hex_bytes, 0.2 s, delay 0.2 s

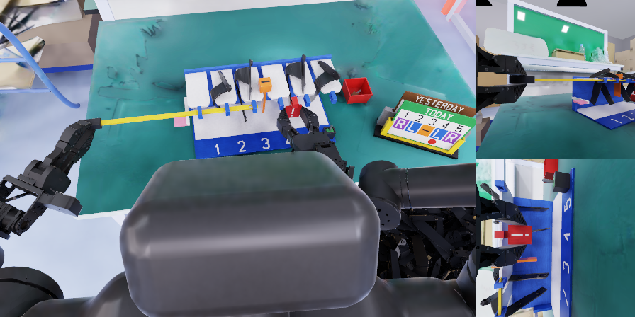R 144 669 518, -15 30 94, -99 0 -15, 41. L -365 632 444, 36 0 93, 0 100 0, 18. Camera 775, 0 87 50, 100 0 0

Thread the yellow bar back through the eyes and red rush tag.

800800800800800800FFF8B98048697FF7FA809FFF
